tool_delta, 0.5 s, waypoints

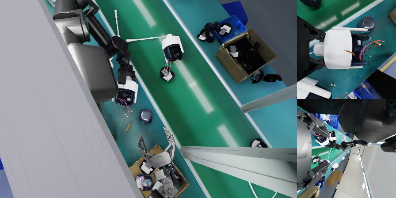R 12 773 58, -32 12 94, 91 -23 34, 103. L -143 1138 409, -2 98 -21, -99 0 12, 61. Camera 1206, 0 97 24, 100 0 0

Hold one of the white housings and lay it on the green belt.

R500500500500500500499 L501505509504501481459
